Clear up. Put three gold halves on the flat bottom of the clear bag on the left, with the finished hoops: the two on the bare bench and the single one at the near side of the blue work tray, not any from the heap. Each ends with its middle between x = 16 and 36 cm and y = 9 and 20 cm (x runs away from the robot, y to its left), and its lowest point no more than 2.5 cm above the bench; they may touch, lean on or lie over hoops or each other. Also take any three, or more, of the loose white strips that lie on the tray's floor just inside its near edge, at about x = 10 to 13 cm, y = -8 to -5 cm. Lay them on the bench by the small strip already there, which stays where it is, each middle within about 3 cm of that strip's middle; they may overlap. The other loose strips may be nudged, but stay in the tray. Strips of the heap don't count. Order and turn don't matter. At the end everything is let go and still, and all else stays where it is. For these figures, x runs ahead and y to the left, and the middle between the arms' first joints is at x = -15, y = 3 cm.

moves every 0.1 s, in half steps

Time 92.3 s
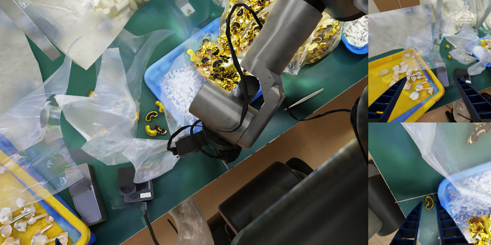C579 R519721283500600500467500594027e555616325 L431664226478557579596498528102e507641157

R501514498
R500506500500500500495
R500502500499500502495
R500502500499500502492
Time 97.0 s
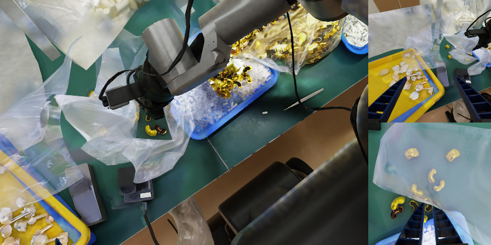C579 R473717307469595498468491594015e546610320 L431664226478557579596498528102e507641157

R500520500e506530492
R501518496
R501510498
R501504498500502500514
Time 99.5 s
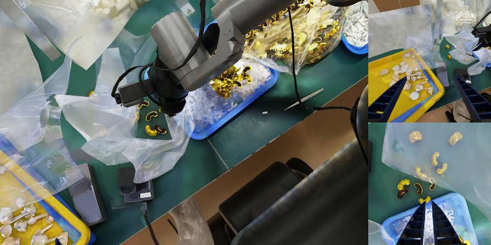C579 R487713307478598499468494594012e553607327 L431664226478557579596498528102e507641157

R660510503500500473500e562490547
R664504501500500473500e566488545
R652496497501498476500e562488537
R622492497502500481500e551490528
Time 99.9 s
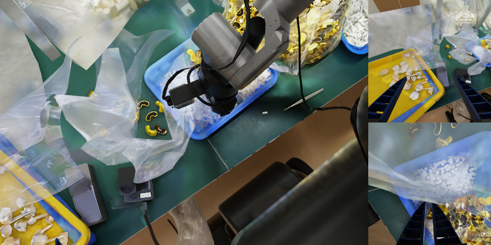C579 R515713308495600500467498594012e564605335 L431664226478557579596498528102e507641157

R578494496500500487500e532494517
R532498497e514498505
R507500500
hold
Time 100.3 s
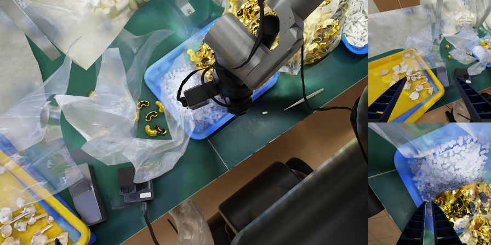C579 R524713307500600500467500594012e568604337 L431664226478557579596498528102e507641157

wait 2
R502512501
R500524500
R495530496500496500500
R495530496
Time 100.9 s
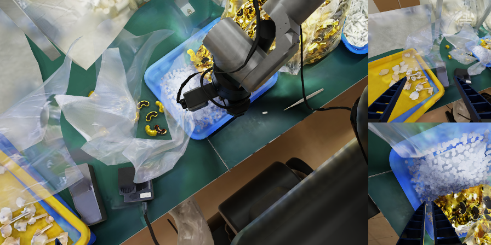C579 R524717307500600500466500594012e567607336 L431664226478557579596498528102e507641157

R497518498e505526494
R500516497e509526494
R498520496
R500520497
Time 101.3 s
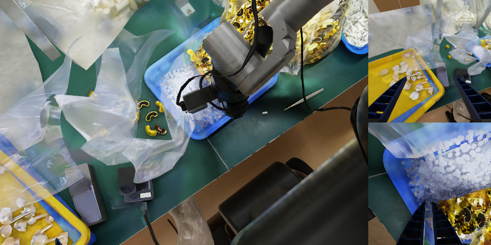C579 R524721307500600500466500594012e568611335 L431664226478557579596498528102e507641157

R500516497
R500510497500500500495
R498504499500500500495
R500502497500500500495
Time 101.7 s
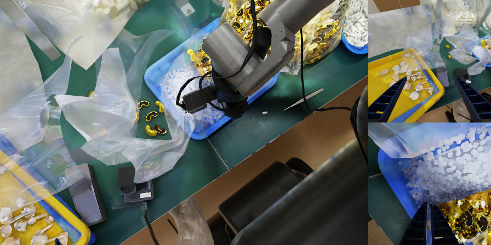C579 R524722308500600501466500594005e568612334 L431664226478557579596498528102e507641157

R501502496500498500495e506510499
R501502496e506510499
R500502493
R502502494
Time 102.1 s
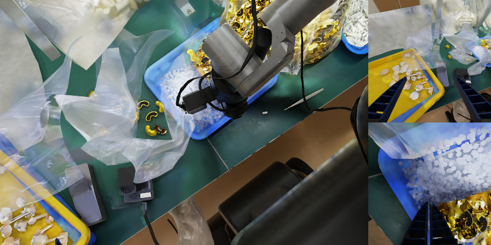C579 R524722308500600501465499594003e568613334 L431664226478557579596498528102e507641157

R501502496
R501490496497500500508
R502478494
R498470499
R497470500
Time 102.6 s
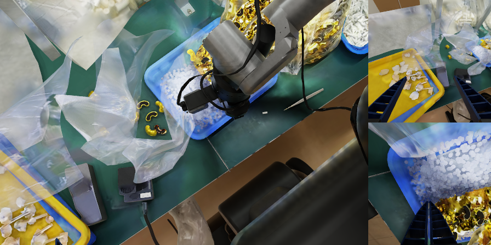C579 R524718307500600500465501594003e569611336 L431664226478557579596498528102e507641157

R496470502
R497468500
R497468500
R497468500
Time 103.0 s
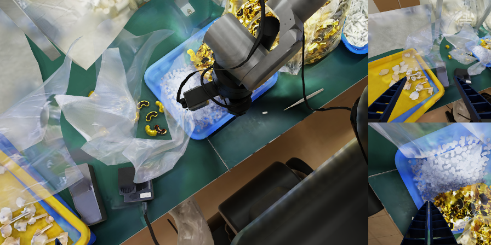C579 R524712307500600499465501594003e570607337 L431664226478557579596498528102e507641157

R497468500
R497476500
R497488500
R497496500
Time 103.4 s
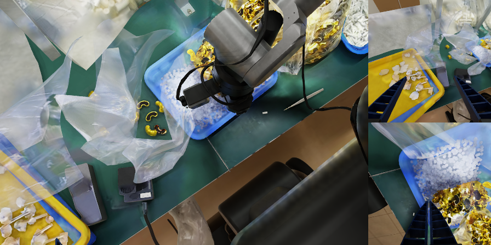C579 R524709307500600500465500594003e570605338 L431664226478557579596498528102e507641157

hold
hold
R503502500502496501500e502502501
R516508499503484500500e509506502
R536518495501468498500e518514503
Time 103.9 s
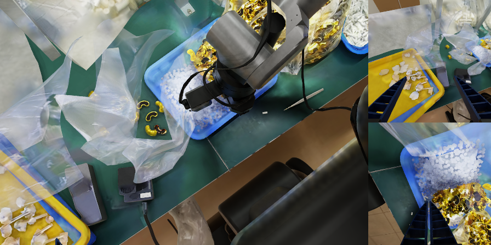C579 R526709307500600501457499590003e571606338 L431664226478557579596498528102e507641157

R550526490500456497500e528520503
R559530484500446497500e535526504
R564528481500442497500e539528502
R566526475498440496500e540526500
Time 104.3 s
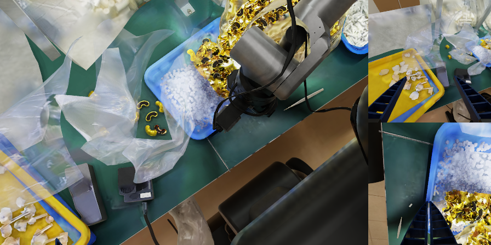C579 R535714305500600502428499569003e577610339 L431664226478557579596498528102e507641157

R563524470497440498500e538526499
R557518468498446499500e538522499
R550512470498454499500e532518497
R536508475496464499500e527514498
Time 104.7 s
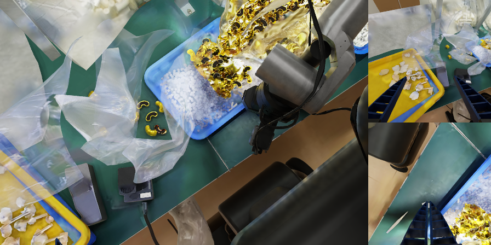C579 R546718299500600501405500531003e585614338 L431664226478557579596498528102e507641157

R524506485497480500500e518508499
R510502493500494500500e506504499
R504500495
hold
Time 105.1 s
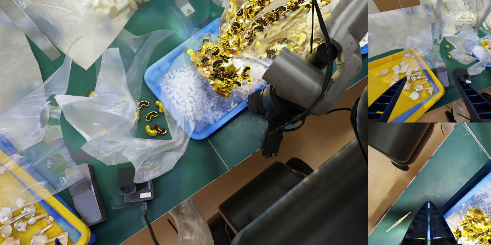C579 R549719298500600501403500526003e587615338 L431664226478557579596498528102e507641157

R501500496
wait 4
R500510497
R498520499
R500518500
R500512500
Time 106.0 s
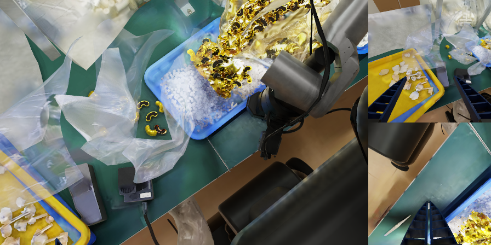C579 R549721298500600501403500526003e587617338 L431664226478557579596498528102e507641157

R500510500
R500506500500500500514
R500504500498500499507e510506497
Re508506499
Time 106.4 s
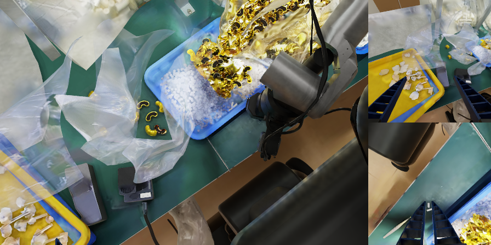C579 R549722297500600500403500525011e587618337 L431664226478557579596498528102e507641157

hold
R499500504
R499500504
hold
R500492503
R500484503
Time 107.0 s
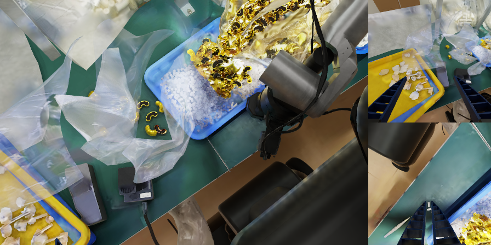C579 R549721298501600500403501526010e587618337 L431664226478557579596498528102e507641157

R499474502500500503525
R497470500500500503525
R497470500500500500514
R497470500
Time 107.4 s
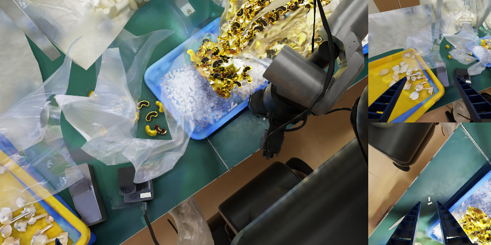C579 R549716298501600500403501526034e588615338 L431664226478557579596498528102e507641157

R496476502
R497488500
R497496500
hold
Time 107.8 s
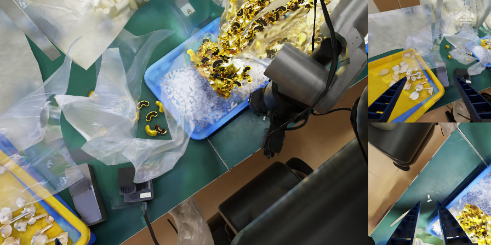C579 R549714298500600500403500526035e588614339 L431664226478557579596498528102e507641157

hold
R499498502500498500500e500498500
R495500504500490500500e496496502
R487502508500480500500e490494500
R480504510500472500500e484492501
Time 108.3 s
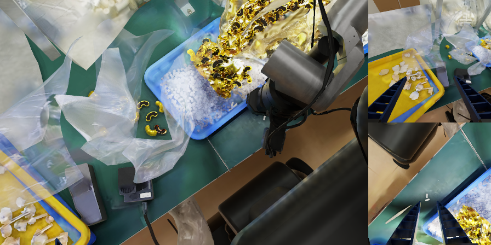C579 R548714299501600500402501518035e587613339 L431664226478557579596498528102e507641157

R474504511500466500500e479492502
R470502513500460500500e474490501
R465502514500456500500e473488500
R462502517500456500500e471486498
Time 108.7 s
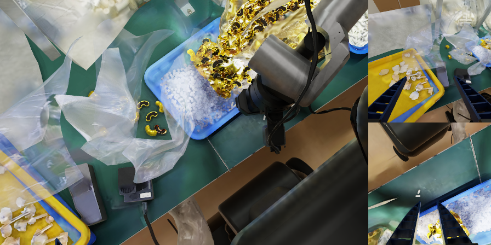C579 R541714301501600500401501484035e582611339 L431664226478557579596498528102e507641157

R460502517499454502500e471484498
R458500519499454502500e471484498
R458498519502458501500e472486497
R460496517502462501500e474488498
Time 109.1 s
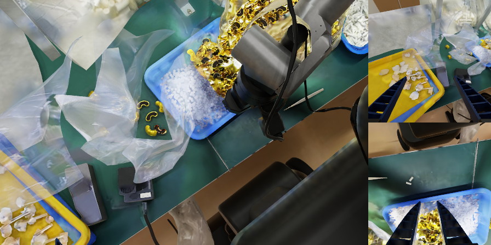C579 R533714305501600500412501452035e576608339 L431664226478557579596498528102e507641157

R465496514500466503500e477488498
R469496512500472503500e481488498
R478498509500478500500e485492496
R485500504500488500500e491496498
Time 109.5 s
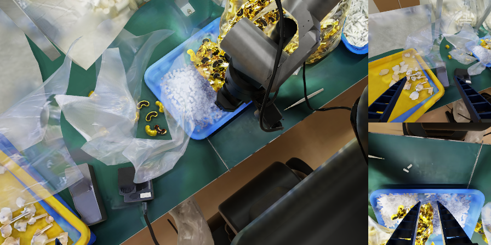C579 R528714307500600500423500437035e573606339 L431664226478557579596498528102e507641157

R492500501e496498499
R497500498
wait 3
R502510494
R504522491
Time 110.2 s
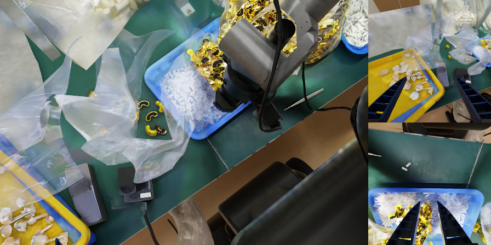C579 R528715307500600500423500436035e573606338 L431664226478557579596498528102e507641157

R510528487
R511526488
R508524493e514532495
R505524496e515532494
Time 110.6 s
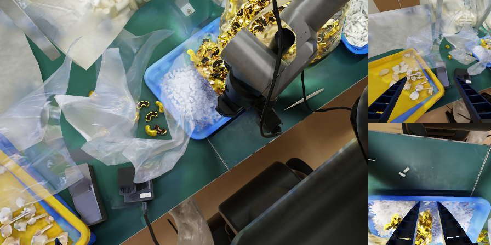C579 R529720305500600500424500435035e573611337 L431664226478557579596498528102e507641157

R502520497
R501516498
R498508499500498500495
R501504498500498500495
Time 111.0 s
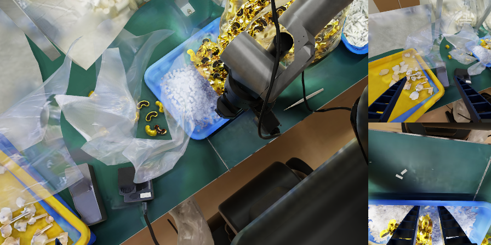C579 R529722305500600500424500435032e574614336 L431664226478557579596498528102e507641157

R501502498500500500495e508508499
R501502498500500500495e508508499
R503502500500500500495
R504502501500500500495
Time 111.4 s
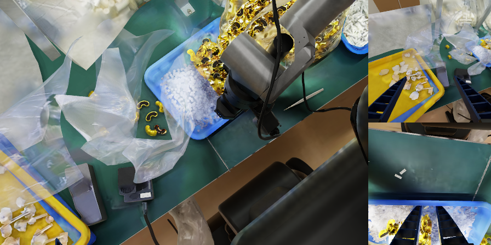C579 R529722305500600500424500435025e574615336 L431664226478557579596498528102e507641157

R504502501500500500495
R503502500500500500495
R503502500500500500495
R503502500498502499495
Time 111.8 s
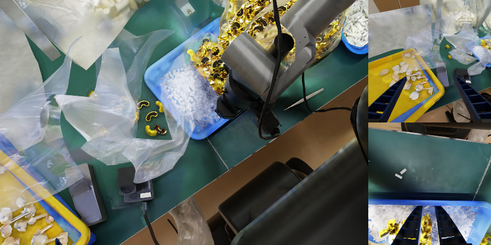C579 R529722305500600500424500435023e575614336 L431664226478557579596498528102e507641157

R502490501498502499495
R500478503500500500508
R498470503
R499470502
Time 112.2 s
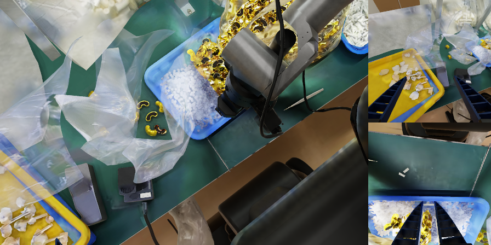C579 R529718305500600500424500435023e575612337 L431664226478557579596498528102e507641157

R499470502
R500470503
R500472503
R499484502
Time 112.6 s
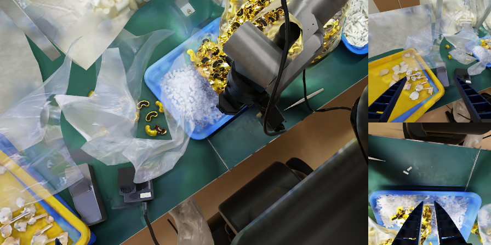C579 R529713305500600500424500435023e576609338 L431664226478557579596498528102e507641157

R499494502
hold
hold
R525506504e519502504
R576518502e557508510
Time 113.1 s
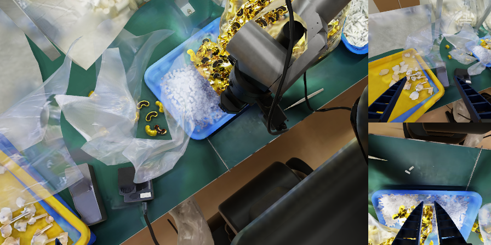C579 R532713306499600501424500435023e578609339 L431664226478557579596498528102e507641157

R618526489e586512512
R606520479e574510505
R553508482e534504501
R513502492
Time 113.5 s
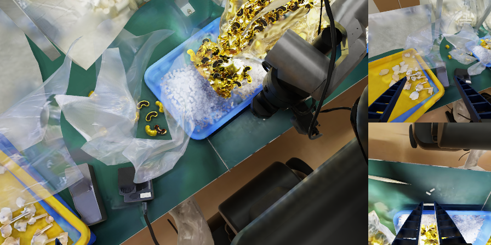C579 R547716304500600500424500435023e590610340 L431664226478557579596498528102e507641157

hold
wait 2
R500508500
R500516500
R503520500
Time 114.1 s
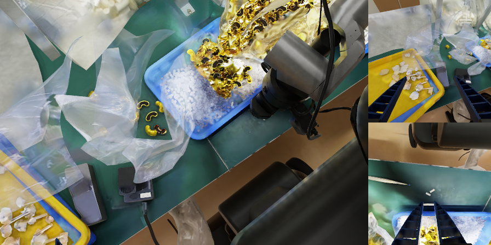C579 R547718304499600500424500435023e590611340 L431664226478557579596498528102e507641157

R503518500
R501516498e510522493
R501514498e512522491
R501512498
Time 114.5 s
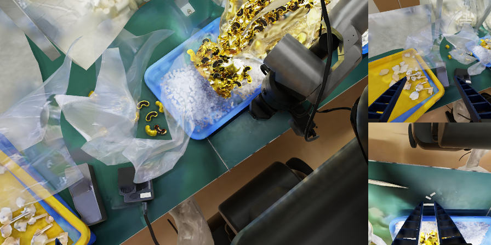C579 R547721304500600500424500435023e591614339 L431664226478557579596498528102e507641157

R500510500
R498510499
R500506500
R500502500500500500514
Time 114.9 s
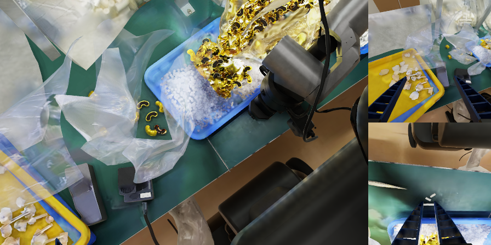C579 R547722304500600500424500435023e591615338 L431664226478557579596498528102e507641157

R500502500500500500507
hold
hold
hold
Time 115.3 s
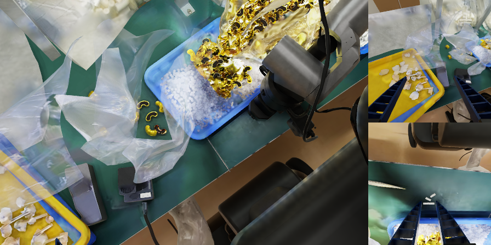C579 R547722304500600500424500435030e591615339 L431664226478557579596498528102e507641157

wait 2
R501492498
R500484500
R500478503
R499476504
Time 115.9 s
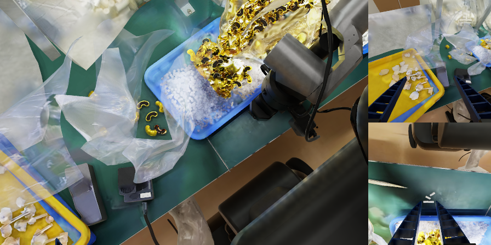C579 R547720303500600500424500435030e591614339 L431664226478557579596498528102e507641157

R500484503
R498492503
R500498503
R500498503
hold
R501474518e503472510
